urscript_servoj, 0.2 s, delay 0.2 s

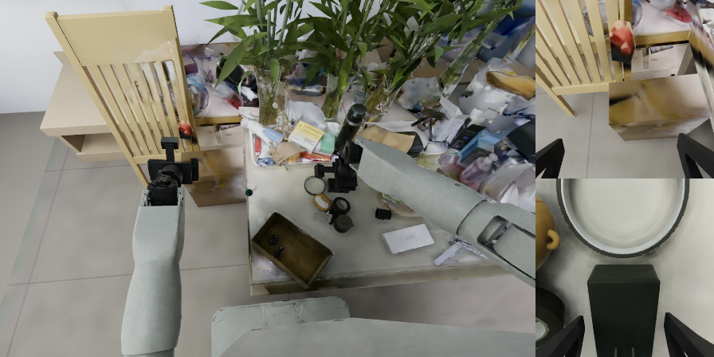R joints -30 -37 59 70 24 -32 61, 546 -251 460, 0 0 -100, 99 -13 0, 61. L joints -6 9 0 -98 1 41 0, 596 288 611, 78 8 -62, -1 -99 -14, 89. Torso joints -445. Base. Head -6 63. Camera 162 52 1324, 44 -5 -90, -10 -100 1
servoj([-0.5247, -0.6428, 1.0244, 1.2166, 0.4178, -0.5644, 1.0595]) # right
rq_move(81) # right
servoj([-0.1016, 0.1512, -0.0018, -1.7055, 0.0088, 0.7106, -0.0068]) # left
rq_move(2) # left
set_torso([-0.445])
set_base([0.000, 0.000, 0.0000])
set_head([-0.1022, 1.1068])

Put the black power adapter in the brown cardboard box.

servoj([-0.5210, -0.6249, 1.0259, 1.1801, 0.4185, -0.5426, 1.0437]) # right
rq_move(107) # right
set_base([0.000, 0.000, -0.0003])
